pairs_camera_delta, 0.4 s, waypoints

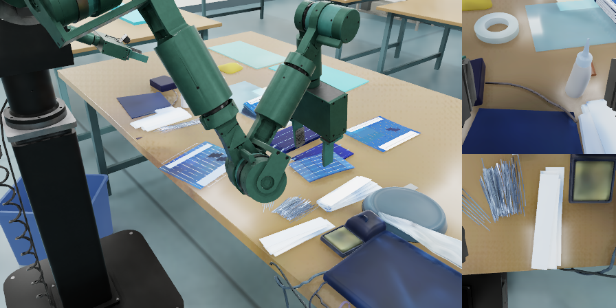R 177 -9 884, 16 76 63, 55 47 -70, 80. L -333 -363 1510, 77 16 62, 50 46 -74, 67. Camera 681, 0 -86 -52

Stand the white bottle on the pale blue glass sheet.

R: position x=+0 y=+0 z=+0 grip=-1 | L: position x=+77 y=+81 z=+35 rotation rx=-5.4 ry=-1.7 rz=+10.2 grip=-1
